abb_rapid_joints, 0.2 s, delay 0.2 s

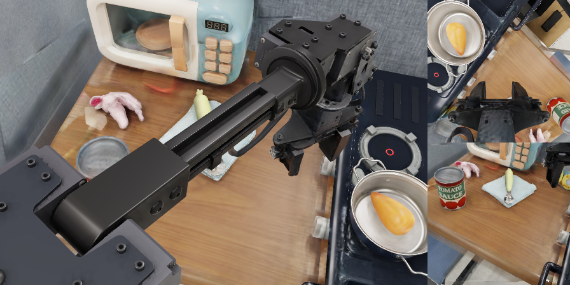R joints -22 8 4 0 82 -67, 293 -118 152, -4 2 -100, -71 70 4, 40. Camera -5 -120 576, 53 20 -82, 35 -94 0
MoveAbsJ [-21.7,7.7,4.1,0.2,81.9,-67.4], vmax, fine, tool0;
g_MoveTo 40.5;

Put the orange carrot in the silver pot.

MoveAbsJ [-20.5,5.7,4.0,1.0,82.4,-67.0], vmax, fine, tool0;
g_MoveTo 41.9;
